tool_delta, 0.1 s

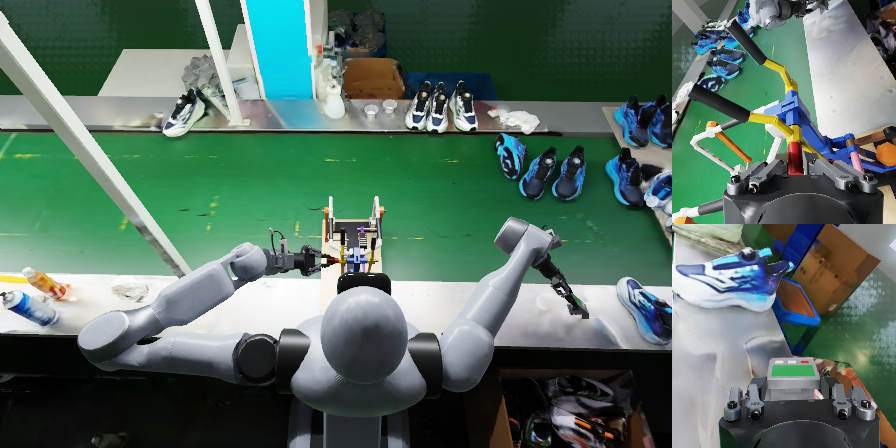R 794 1220 472, 66 47 -59, -34 -52 -79, 58. L -20 1062 545, 76 58 30, -1 47 -88, 16. Camera 1330, -1 84 54, 100 1 0

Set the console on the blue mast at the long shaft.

R493508492502499500459 L500500500500500500484
